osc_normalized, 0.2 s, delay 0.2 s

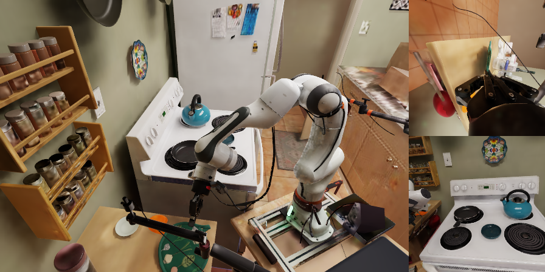R 46 562 72, -61 56 -56, -40 38 83, 4. Camera -442 732 847, 74 -34 -58, -41 -91 0

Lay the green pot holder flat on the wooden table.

[0.005, -0.006, -0.040, 0.005, 0.003, -0.001, 0.99]
